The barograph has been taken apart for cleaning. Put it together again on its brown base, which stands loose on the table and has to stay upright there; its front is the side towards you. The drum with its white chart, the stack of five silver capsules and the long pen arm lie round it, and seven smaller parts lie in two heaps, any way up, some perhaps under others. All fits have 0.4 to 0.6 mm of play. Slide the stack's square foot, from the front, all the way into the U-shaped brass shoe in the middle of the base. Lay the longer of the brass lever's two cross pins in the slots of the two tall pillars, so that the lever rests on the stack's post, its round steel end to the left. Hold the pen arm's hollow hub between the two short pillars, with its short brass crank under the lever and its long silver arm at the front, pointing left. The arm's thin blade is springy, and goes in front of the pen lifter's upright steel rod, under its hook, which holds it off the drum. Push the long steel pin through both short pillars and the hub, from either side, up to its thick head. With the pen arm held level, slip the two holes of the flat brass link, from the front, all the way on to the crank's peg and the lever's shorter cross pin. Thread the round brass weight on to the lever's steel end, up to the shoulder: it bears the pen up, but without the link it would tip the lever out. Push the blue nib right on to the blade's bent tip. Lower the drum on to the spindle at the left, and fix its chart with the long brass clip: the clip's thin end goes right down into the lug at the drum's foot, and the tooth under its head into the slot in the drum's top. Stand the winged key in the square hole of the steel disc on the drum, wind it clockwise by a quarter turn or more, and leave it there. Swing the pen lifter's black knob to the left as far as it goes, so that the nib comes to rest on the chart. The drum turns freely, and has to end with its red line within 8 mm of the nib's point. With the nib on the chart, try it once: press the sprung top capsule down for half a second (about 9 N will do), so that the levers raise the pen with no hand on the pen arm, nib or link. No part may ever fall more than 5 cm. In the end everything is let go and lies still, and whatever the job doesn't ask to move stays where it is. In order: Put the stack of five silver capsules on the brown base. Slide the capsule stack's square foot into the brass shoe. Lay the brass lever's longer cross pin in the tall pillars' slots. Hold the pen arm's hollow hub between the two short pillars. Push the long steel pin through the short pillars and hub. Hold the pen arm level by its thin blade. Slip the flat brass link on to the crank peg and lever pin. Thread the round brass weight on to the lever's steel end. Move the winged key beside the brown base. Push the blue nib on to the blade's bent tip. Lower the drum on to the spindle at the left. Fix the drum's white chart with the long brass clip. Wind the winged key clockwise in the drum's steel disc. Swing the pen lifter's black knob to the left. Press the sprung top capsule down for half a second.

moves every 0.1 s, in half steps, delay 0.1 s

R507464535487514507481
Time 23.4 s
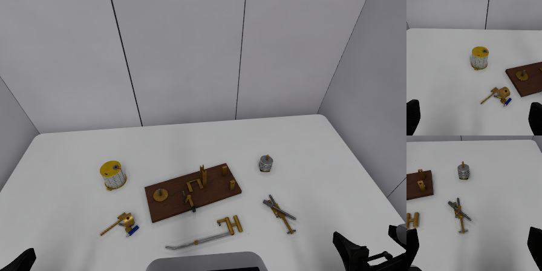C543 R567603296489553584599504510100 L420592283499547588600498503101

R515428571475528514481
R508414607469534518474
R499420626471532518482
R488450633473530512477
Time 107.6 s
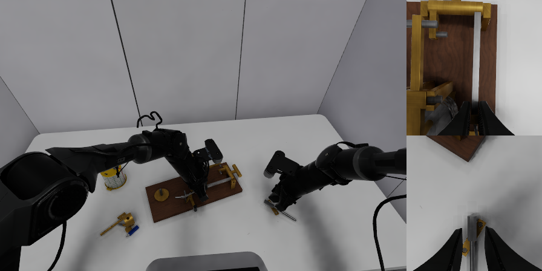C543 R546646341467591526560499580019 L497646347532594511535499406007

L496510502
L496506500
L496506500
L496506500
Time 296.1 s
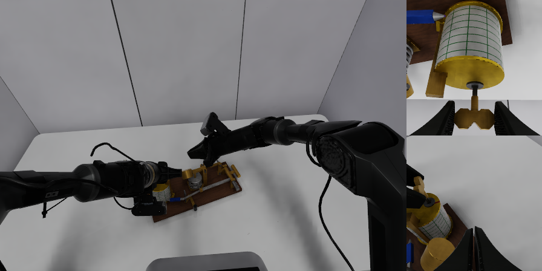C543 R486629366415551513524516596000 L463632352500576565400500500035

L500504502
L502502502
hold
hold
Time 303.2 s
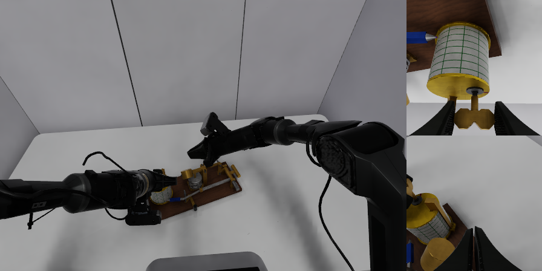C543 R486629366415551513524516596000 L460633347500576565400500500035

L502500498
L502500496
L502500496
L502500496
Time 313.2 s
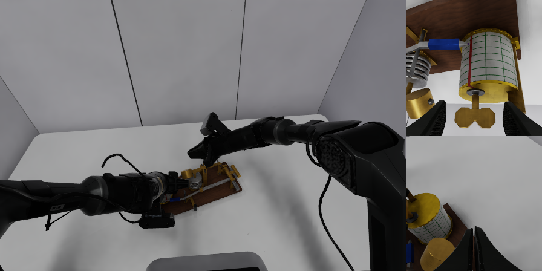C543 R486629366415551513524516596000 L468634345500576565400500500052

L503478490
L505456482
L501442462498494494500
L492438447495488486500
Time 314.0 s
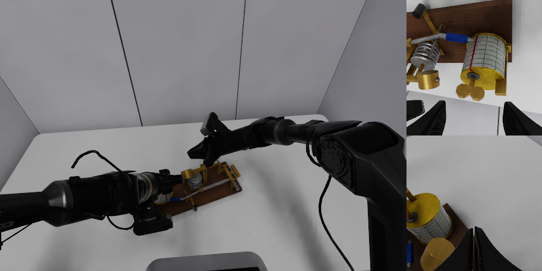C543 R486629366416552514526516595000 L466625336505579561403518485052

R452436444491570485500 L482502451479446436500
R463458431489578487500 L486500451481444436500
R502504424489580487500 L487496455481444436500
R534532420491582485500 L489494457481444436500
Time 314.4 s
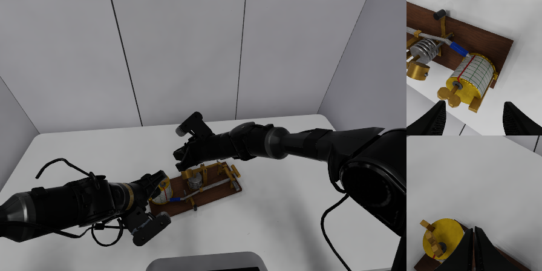C543 R477620355430560539557515581000 L462626328514582555423544454052

R568552425501578486500 L489492461481442436500
R587558430507576486500 L489492463483442437500
R592574445513560487500 L489490465483442437500
R589590457517546483500 L490488469483442437500
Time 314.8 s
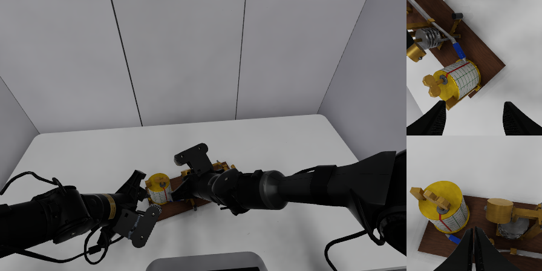C543 R486630341457567561586509551000 L459626321524582553459558429052

R558598478513528489500 L490486473485442437500
R531604494510514495500 L488486475485440437500
R510566505506506500500 L486484479485440437500
R500526506506502502500 L483484481485440437500
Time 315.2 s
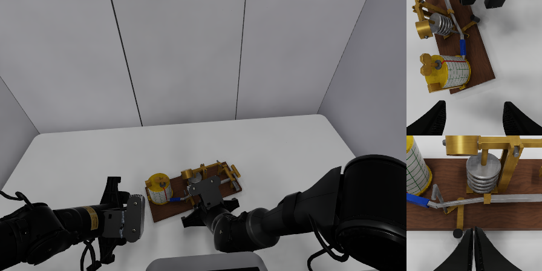C543 R496647336473567569593501536000 L457625316532577555503557418052

R500500506506500500500 L477484486488440439500
R502494506506500500500 L473484490490440441500
R502496506 L470486494492440441500
R502496504 L470486494492440439500
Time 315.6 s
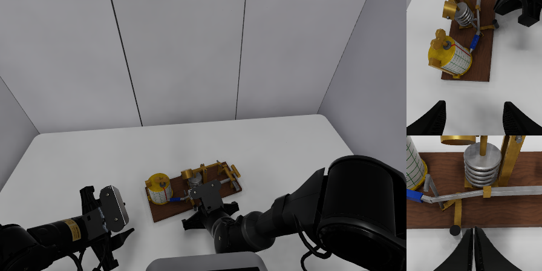C543 R496649337473566570594501535000 L453624313536571561545544422052

R502498504 L471486492493442437500
L473488490492446439500
L475492488490450441500
L477496488488452443500
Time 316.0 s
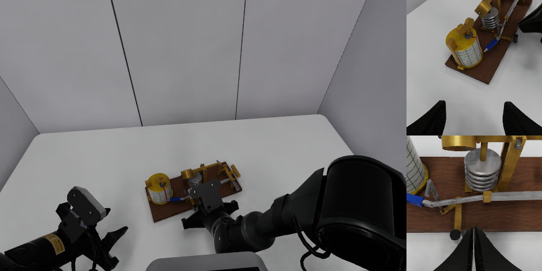C543 R495648337472564571593500536000 L448623311536563568577521440052

L484496493491468459500
L492496497496482478500
L496494502501492490500
L498494502502496494500
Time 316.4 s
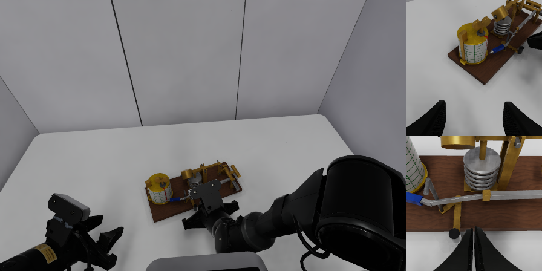C543 R496649337473565571593500536000 L446624309536561571588503453052

L498492502502496494500
L498492502502498494500
L498494502
hold
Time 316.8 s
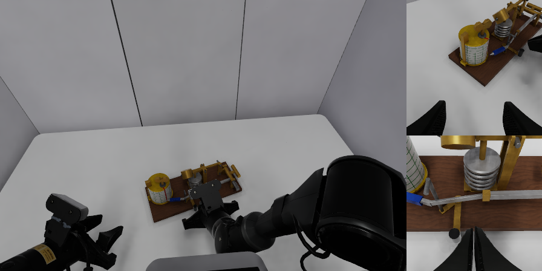C543 R496649337473565571593500536000 L446623309536560572589502454052

hold
hold
hold
R493508516500502500500
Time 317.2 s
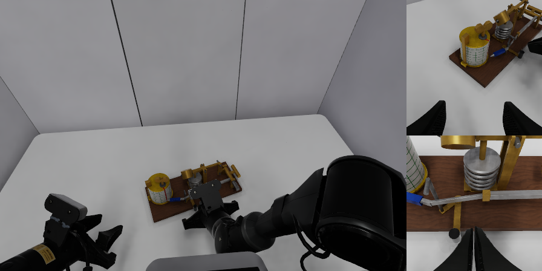C543 R496649337473565571593500536000 L446623310536559572589501455052

R486516531502504502500
R474514522502502502500
R467508508
R464504493498500500500
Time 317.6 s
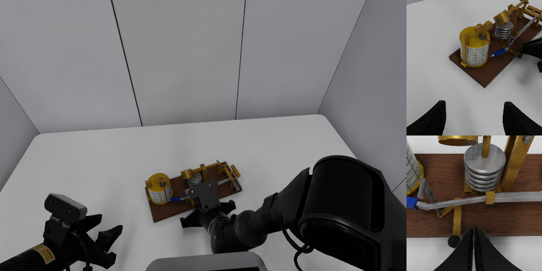C543 R494652339473565571594500535000 L446623310536559572589501455052

R465502489496500500500
R473502490
R474502494
R474500494
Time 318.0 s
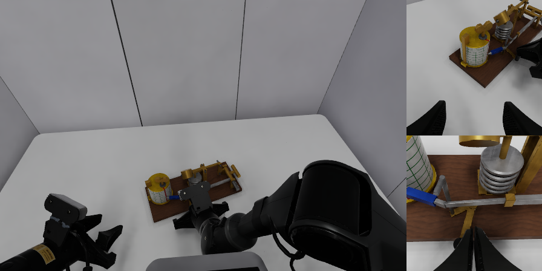C543 R490652339474565572594499534000 L446623310536559572589501455052

R474500496
R474500496
R474502494
R476502494
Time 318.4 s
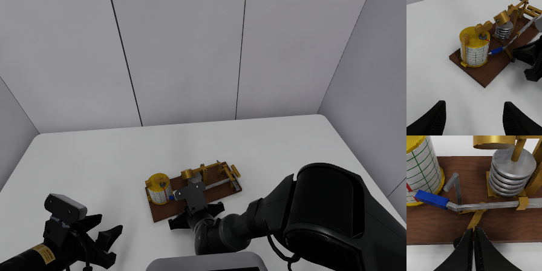C543 R487652339474565572594499534000 L446623310536559572589501455052

R484500497
R492498499500498502500
R492498497
R492498497
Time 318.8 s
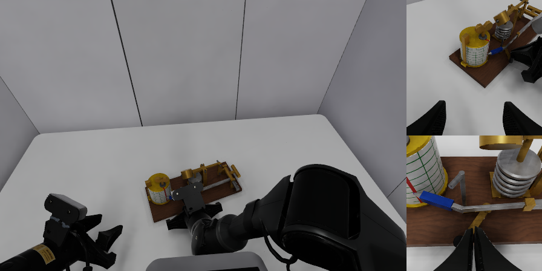C543 R486653339475565572594499534000 L446623310536559572589501455052

R492498497
R492498497
R492498497
R492498497
R492498497
R492498497
R492498497
R494498498
R494498498
R494498498
R494498498
R494498498
R494498498
R494498500
R494498500
R511482491498502504500
R527466482495506510500
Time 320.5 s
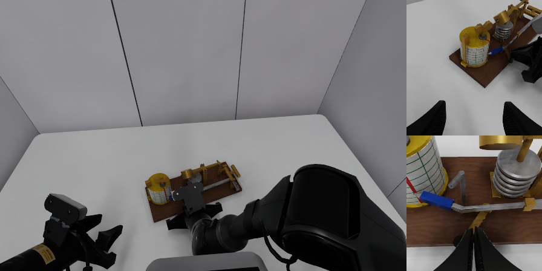C543 R486652338474565572594500534000 L446623310536559572589501455052

R536460499486524527500
R543466521477544540500
R548478534471556546500
R553486540466562548500
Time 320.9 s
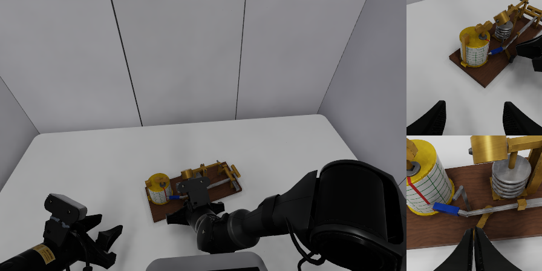C543 R486646337469566569595513529000 L446623310536559572589501455052

R549484536466562550500
R544482533466560552500
R542480533468560554500
R540480531468560554500
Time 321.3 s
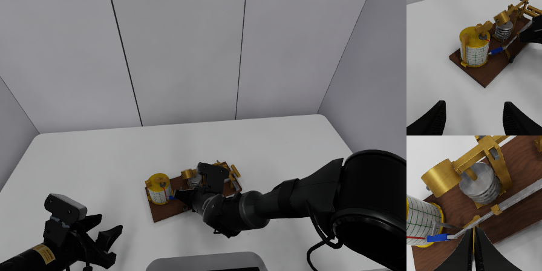C543 R491642342471571564589545491000 L446623310536559572589501455052

R540478531468558554500
R538476531468558554500
R534474531468556552500
R532474528470552550500
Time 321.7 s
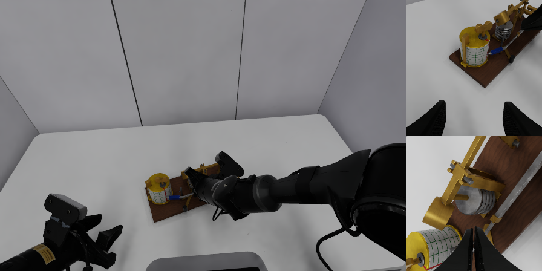C543 R493638346467572561565564459000 L446623310536559572589501455052

R524496532475542538500
R517516535480532527500
R511534537489522513500
R507544537494514504500
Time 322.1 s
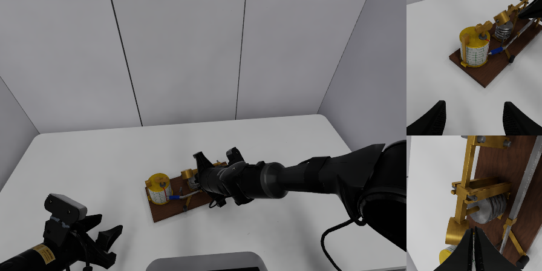C543 R493635351463572559540570441000 L446623310536559572589501455052

R507542535498510500500
R510536533500510498500
R512526521498508498500
R513520509498508498500
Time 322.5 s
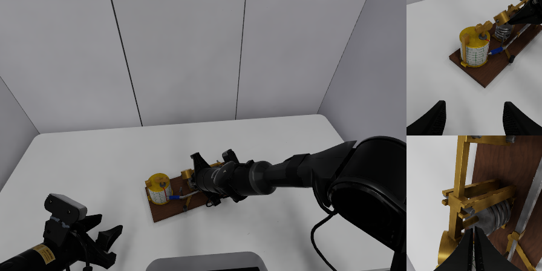C543 R491641354462572558539569439000 L446623310536559572589501455052

R518514507498508498500
R520512507498508498500
R520512507498508498500
R520512507498508498500
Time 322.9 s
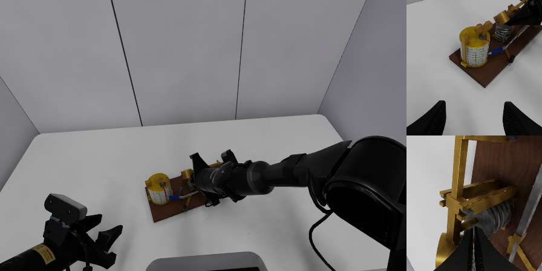C543 R490641354462572558539569439000 L446623310536559572589501455052

R520512505498508498500
R520512505498508498500
R518510505498506498500
R518508505498506498500
R516506505
R510504503
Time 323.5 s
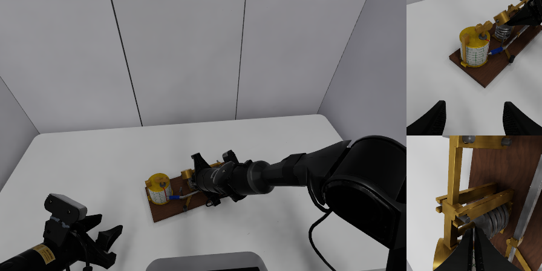C543 R492642355463573558538568438000 L446623310536559572589501455052

R504502500
hold
hold
hold
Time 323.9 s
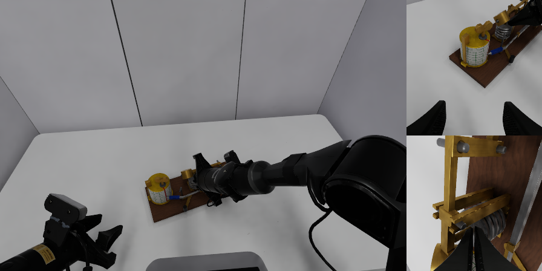C543 R493643355464573558537568437000 L446623310536559572589501455052

hold
R504506498
R508512499500502498500
R506514500
R504512500
R498512496502498500500
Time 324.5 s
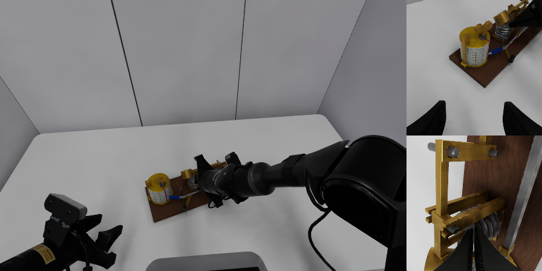C543 R494644355465573559537568437000 L446623310536559572589501455052

R493514491
R499524488494498498500
R507536484488498495500
R511542481486498495500
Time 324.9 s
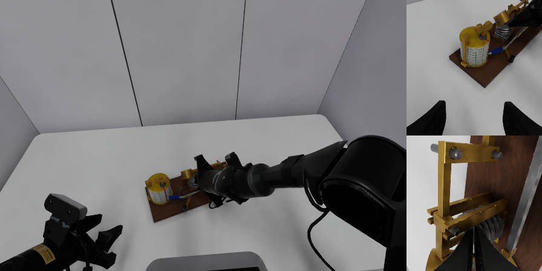C543 R493644355465572560537569438000 L446623310536559572589501455052

R512548475482498495500
R514554473482498493500
R516558473482498493500
R516558473480498493500
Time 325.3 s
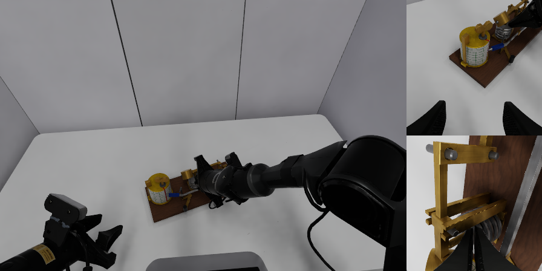C543 R494644355466572560538569438000 L446623310536559572589501455052

R518562473480500493500
R520568471479498490500
R522568472479500490500
R520566473480500493500
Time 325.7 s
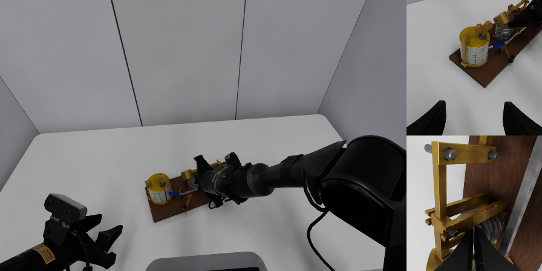C543 R494644355466573560538569438000 L446623310536559572589501455052

R518562475480500493500
R518564475480500493500
R518564475483498491500
R518562475482498493500
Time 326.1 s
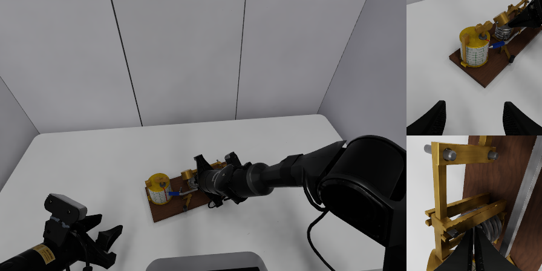C543 R494644355466573559538568437000 L446623310536559572589501455052

R518564473482498493500
R518564473482498493500
R518564473480498493500
R518564473481500491500
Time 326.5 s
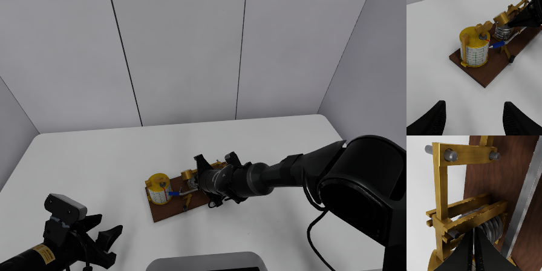C543 R493644356466573560537569438000 L446623310536559572589501455052

R518564471481500491500
R518564471482500493500
R518564471482498493500
R518564471482498493500
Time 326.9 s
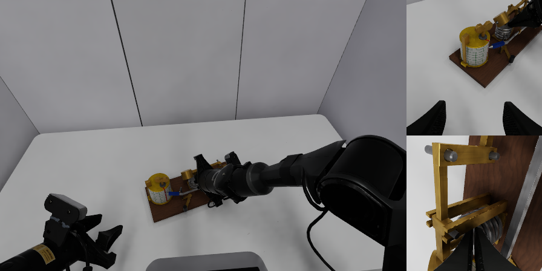C543 R493644356466573559537569437000 L446623310536559572589501455052

R518564471483498491500
R520564471481500491500
R518564471481498491500
R518564471482498493500
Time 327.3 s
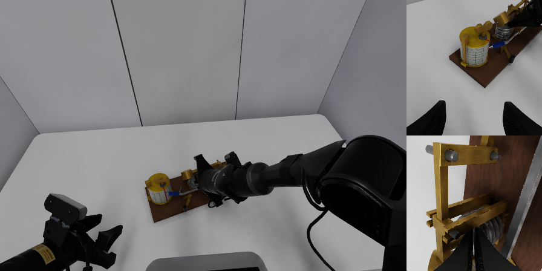C543 R493644356466573559538569438000 L446623310536559572589501455052

R518564471482498493500
R518564471480500493500
R520564471481498491500
R518564471481498491500
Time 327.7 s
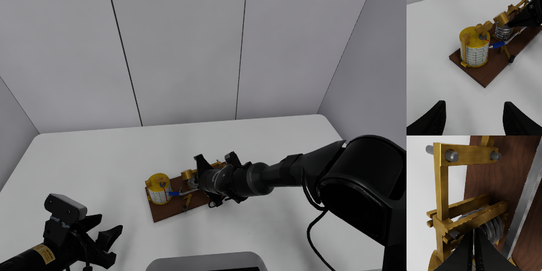C543 R493644356465573560538569438000 L446623310536559572589501455052

R518564471480500493500
R518564471482500493500
R509536481488500495500
R499510488496498498500
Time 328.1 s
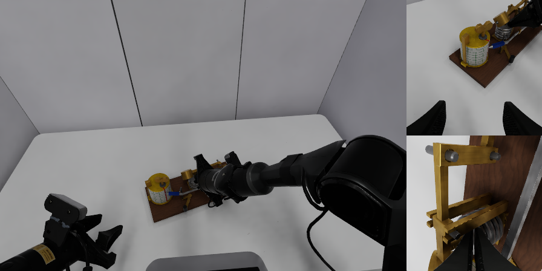C543 R493644356466573559537569438000 L446623310536559572589501455052

R495498490500498500500
R491486491502498504500
R490476495504498504500
R488464497506498504500
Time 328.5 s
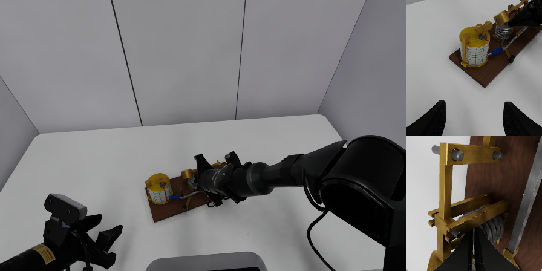C543 R493644356466573560537569437000 L446623310536559572589501455052

R495460480502496504500
R505462464498496502500
R521454457498498500514
R529444456500500500508
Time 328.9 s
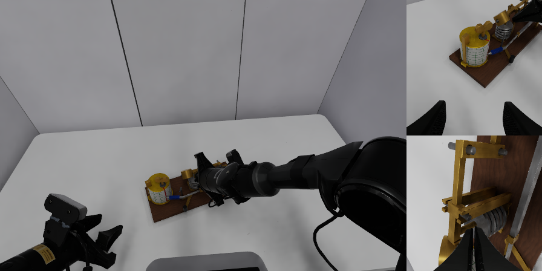C543 R494639353465572560537569439002 L446623310536559572589501455052

R542438469502504504515
R553438482506508506511
R547454489506506506526
R534468495504504504521
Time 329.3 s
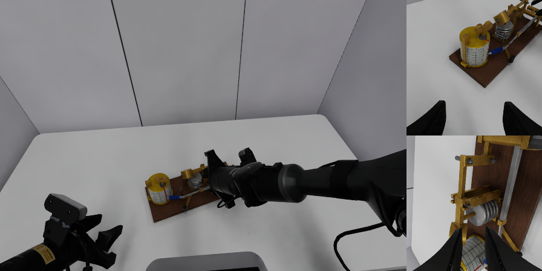C543 R501630347465571561535570438025 L446623310536559572589501455052

R520478497502502504509
R514482497
R512482495
R510482495502500504500
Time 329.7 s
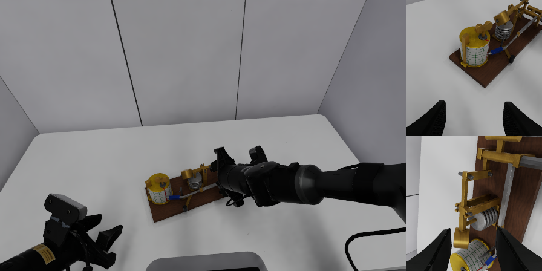C543 R506627347467570563533571438039 L446623310536559572589501455052

R508484495
R502486496
R498488498
R496490500
